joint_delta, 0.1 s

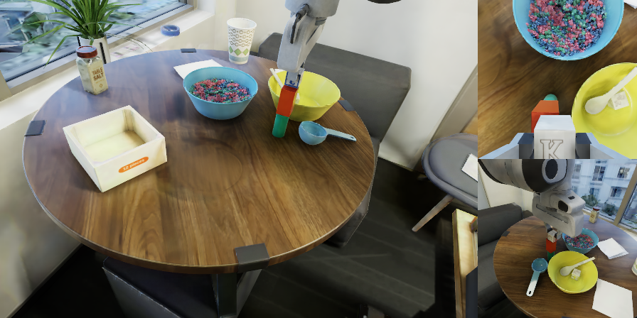R joints -43 26 42 -121 -26 138 53, 573 -17 154, 0 0 -100, 14 -99 0, 29. Camera 404 527 410, 33 -66 -67, -85 -51 9

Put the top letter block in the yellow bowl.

R445485504480508508388495
